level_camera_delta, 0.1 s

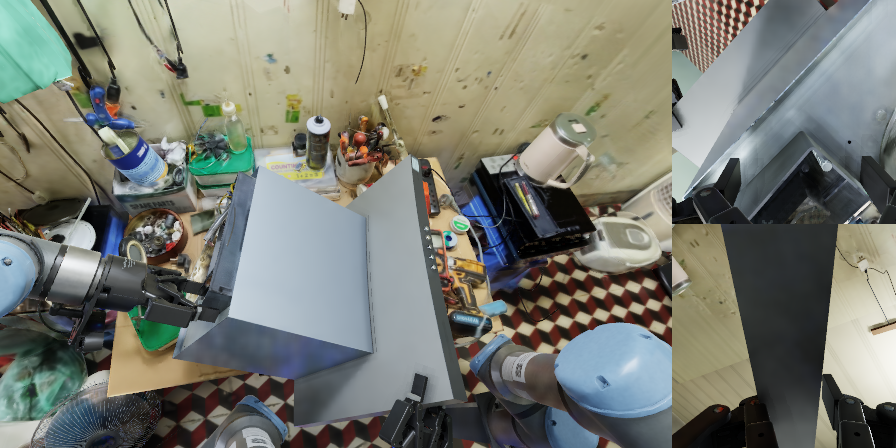R 201 574 36, 29 -18 94, -83 -54 15, 39. L -155 584 160, 81 59 -1, -45 63 63, 87. Camera 979, 8 87 48, 100 -9 0

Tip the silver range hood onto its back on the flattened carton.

R502499499500500500461 L495508497500500500499
